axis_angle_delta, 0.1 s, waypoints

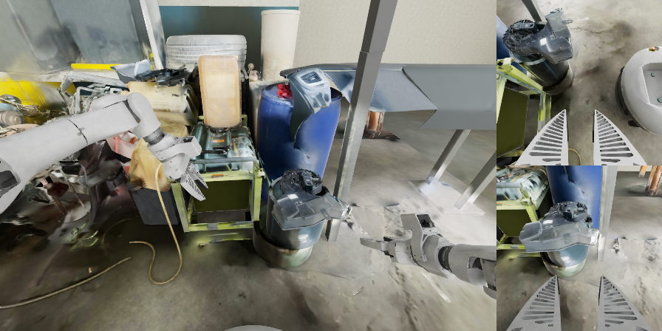R 466 -405 647, 70 6 -71, 8 -100 0, 74. L 591 185 753, 8 -42 -90, -100 -1 -9, 45. Base. Camera 43 24 1221, 84 0 -55, 0 -100 1

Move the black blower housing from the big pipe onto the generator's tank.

right position: 0.1 0.1 0.0; rotation: -0.23 0.47 -0.85 0.5
left position: 0.0 0.0 0.0; rotation: 0.31 0.46 0.83 0.2; gripper: 4.6
base: 1.3 0.6 -0.3
